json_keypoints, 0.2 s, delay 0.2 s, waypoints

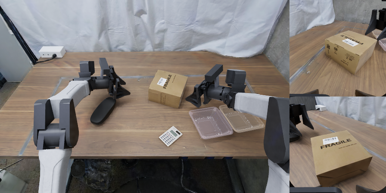R 543 -188 77, 63 70 -34, 74 -67 -1, 68. L 608 118 62, 33 -91 -24, -94 -35 3, 74. Camera 9 21 638, 69 1 -73, 0 -100 -1
{"right": {"points": [467.5, -271.0, 118.4, 510.6, -157.9, 77.5, 575.7, -217.3, 76.7]}, "left": {"points": [567.9, 227.5, 90.8, 564.0, 101.5, 63.8, 652.0, 134.5, 61.0]}}

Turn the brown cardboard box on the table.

{"right": {"points": [480.2, -296.0, 119.5, 522.5, -182.8, 77.9, 588.0, -241.7, 77.7]}, "left": {"points": [567.6, 187.8, 102.4, 568.2, 61.8, 75.2, 655.2, 97.4, 74.6]}}
